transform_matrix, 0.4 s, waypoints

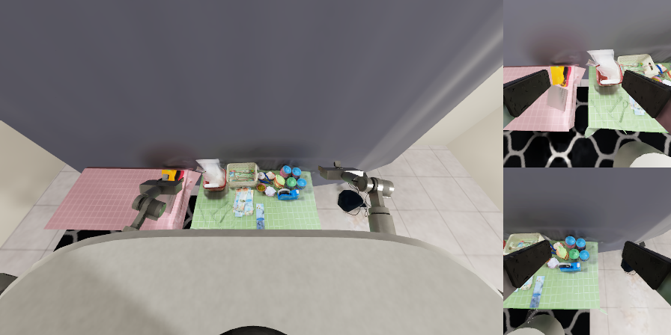R 605 -434 523, 72 -1 -70, -1 -100 0, 94. L 548 435 486, 73 3 -69, -1 -100 -5, 94. Base. Camera 64 2 1313, 57 0 -82, 0 -100 1
right matrix: 0.698 -0.011 0.716 0.605 -0.008 -1.000 -0.007 -0.434 0.716 0.000 -0.698 0.523; gripper: 0.094
left matrix: 0.687 -0.007 0.726 0.548 -0.044 -0.999 0.031 0.435 0.725 -0.053 -0.687 0.486; gripper: 0.094
base: 0.000 0.000 0.000

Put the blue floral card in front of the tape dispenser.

right matrix: 0.697 -0.011 0.717 0.605 -0.008 -1.000 -0.007 -0.434 0.717 -0.001 -0.697 0.523
left matrix: 0.687 -0.007 0.727 0.548 -0.043 -0.999 0.032 0.435 0.726 -0.053 -0.686 0.486
base: 0.020 0.002 0.000
